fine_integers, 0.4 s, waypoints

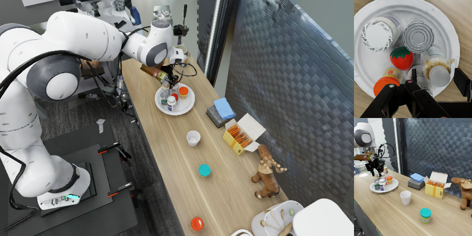R 557 288 91, 2 0 -100, -50 87 -1, 57. Camera 355 -364 873, 19 48 -85, 93 -37 0
55661,28846,9063,-8060,30221,-118,5658

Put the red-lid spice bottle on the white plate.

54293,24660,17390,-8195,30520,-20,5635
